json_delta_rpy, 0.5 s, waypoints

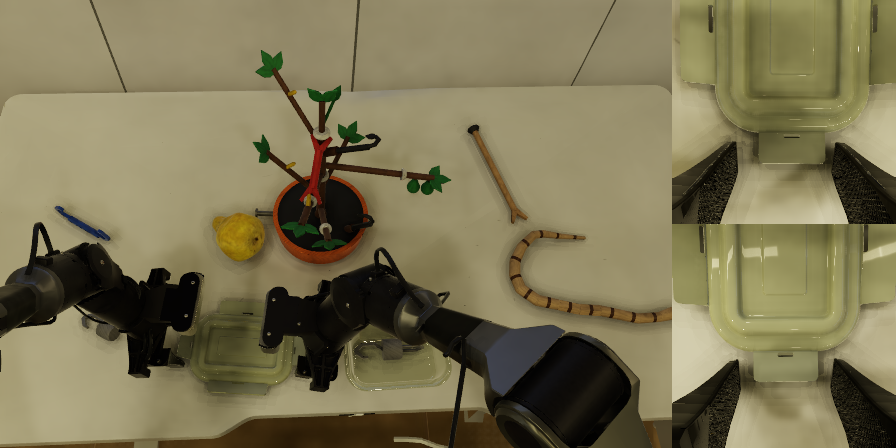R 281 21 16, 2 31 -95, 100 -5 0, 60. L 293 200 15, 0 -33 -94, -100 5 -1, 62. Camera -2 0 855, 50 -2 -86, 1 -100 3

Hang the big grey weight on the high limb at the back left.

{"right": {"position": {"x": 1.2, "y": -11.3, "z": 40.1}, "rotation": {"roll": -0.1, "pitch": -0.4, "yaw": 0.0}, "grip": 0.63}, "left": {"position": {"x": -6.1, "y": 10.2, "z": 36.7}, "rotation": {"roll": -0.4, "pitch": 1.2, "yaw": 0.6}}}
